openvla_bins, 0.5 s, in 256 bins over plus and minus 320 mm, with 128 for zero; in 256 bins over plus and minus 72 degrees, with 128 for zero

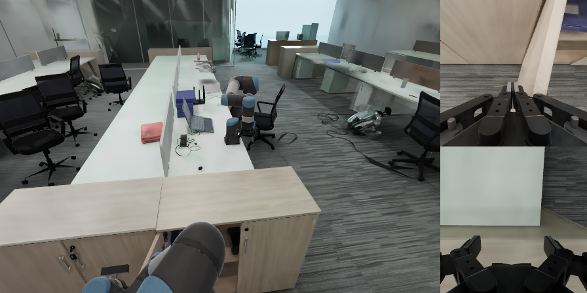R 175 -36 1476, 0 85 53, 99 -7 11, 85. L -383 585 883, -6 55 84, 99 -8 12, 1. Camera 1342, 0 -85 -53

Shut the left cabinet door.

128 128 128 128 128 128 255 149 129 126 128 128 128 0
